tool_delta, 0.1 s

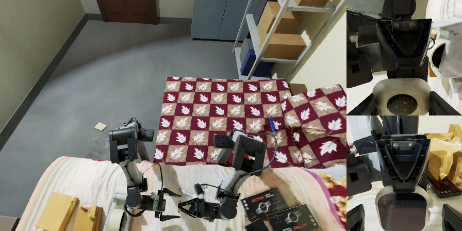R 19 813 84, 100 1 -9, -9 1 -100, 74. L 33 808 81, -99 0 11, 0 100 -2, 49. Camera 1025, 0 84 55, 100 0 0

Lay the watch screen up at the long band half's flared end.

R503500500500500500499 L500500500500500500487
